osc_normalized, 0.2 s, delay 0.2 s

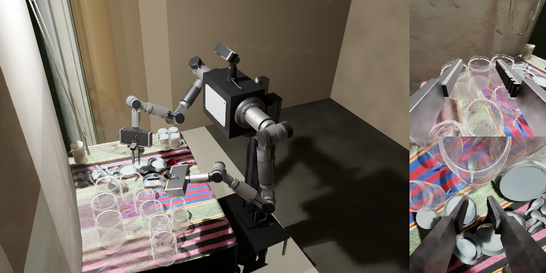R 574 -110 167, 17 24 -96, 77 -64 -2, 25. L 598 192 274, 83 -52 -21, -53 -85 1, 45. Base. Head 0 52. Camera 899 1369 1335, -36 -74 -56, -90 44 0

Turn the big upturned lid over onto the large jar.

[-0.027, -0.019, -0.054, -0.017, 0.018, -0.009, 0.47, 0.000, 0.000, 0.000, 0.000, 0.000, 0.000, 0.06, 0.000, 0.000, 0.000, 0.000, 0.000]
